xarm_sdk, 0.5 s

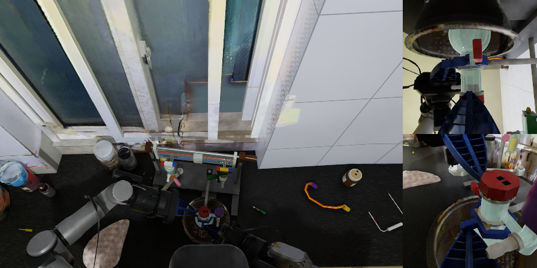R 278 -28 95, 47 80 -38, 86 -51 1, 0. L 326 22 154, -12 -86 -50, 99 -13 0, 0. Camera 45 -24 1316, 45 1 -89, -1 -100 -2
right.set_servo_cartesian([278.1, -28.4, 94.9, 179.2, -67.8, 60.1])
right.set_gripper_position(0)
left.set_servo_cartesian([325.9, 22.2, 154.5, -179.6, 60.1, 82.8])
left.set_gripper_position(0)

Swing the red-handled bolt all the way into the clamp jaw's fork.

right.set_servo_cartesian([278.0, -28.5, 94.7, 179.2, -67.8, 60.2])
left.set_servo_cartesian([334.9, 44.4, 144.3, -136.6, 45.1, 133.2])
